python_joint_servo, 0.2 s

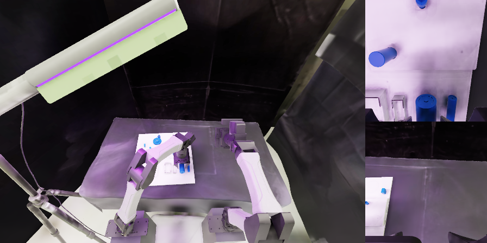R joints -1 71 71 -41 0 1, 335 -255 225, 75 -1 -66, -2 -100 -1, 74. L joints -41 124 100 -63 -3 -43, 288 -26 40, 8 -1 -100, 3 -100 1, 44. Camera -102 -9 882, 67 -3 -74, -3 -100 1
right.servo_j([-0.013, 1.245, 1.235, -0.711, 0.001, 0.010])
right.gripper.move(0.074)
left.servo_j([-0.712, 2.162, 1.752, -1.097, -0.045, -0.744])
left.gripper.move(0.044)

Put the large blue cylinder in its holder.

left.servo_j([-0.713, 2.171, 1.757, -1.095, -0.050, -0.736])
